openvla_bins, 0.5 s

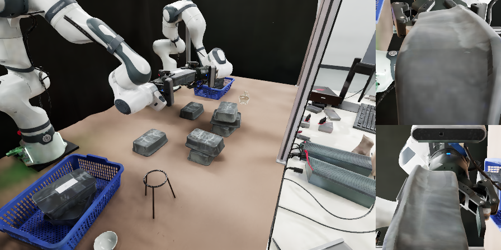R -77 -227 996, 47 -46 75, 1 86 52, 50. L -37 -266 1093, -85 24 -46, 3 -86 -50, 87. Camera 630, 0 -86 -51

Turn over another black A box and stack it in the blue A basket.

128 128 128 128 128 128 27 128 128 128 128 128 128 255
